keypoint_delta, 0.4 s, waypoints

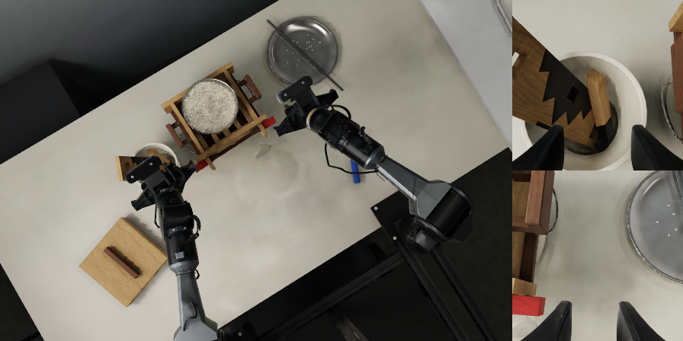R 96 1134 269, -30 85 43, 83 1 56, 26. L -222 1134 108, -31 81 49, 82 -3 57, 39. Camera 1331, 0 100 10, 100 0 0

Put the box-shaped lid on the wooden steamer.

R555513486499502500507500504 L470510461504503498495500496
